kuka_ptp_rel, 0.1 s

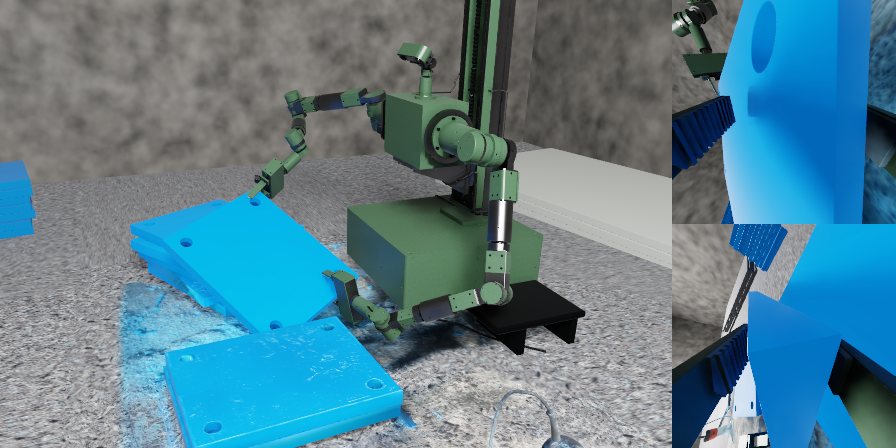R joints -17 38 -4 -123 12 47 135, 536 -262 323, 79 39 -47, -15 -63 -77, 52. L joints 77 68 -37 -70 39 -44 24, 360 77 106, 19 -98 -7, -21 3 -98, 86. Camera 938 1742 965, -32 -88 -34, -94 34 0

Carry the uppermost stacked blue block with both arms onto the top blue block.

R: PTP_REL {A1 -0.02, A2 -0.04, A3 0.01, A4 0.13, A5 0.00, A6 -0.13, A7 -0.04}
R: GRIP(11.4)
L: PTP_REL {A1 0.06, A2 0.03, A3 0.00, A4 -0.01, A5 0.00, A6 0.01, A7 0.05}
